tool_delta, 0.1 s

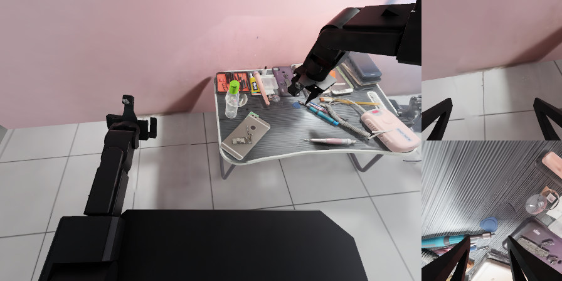R 293 459 429, -1 100 1, -61 -1 79, 45. L -258 523 385, -12 56 82, 98 17 2, 100. Base. Camera 503, -1 87 50, 100 1 0

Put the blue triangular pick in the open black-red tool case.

R497504504499499501501 L500500500500500500499 B500500500
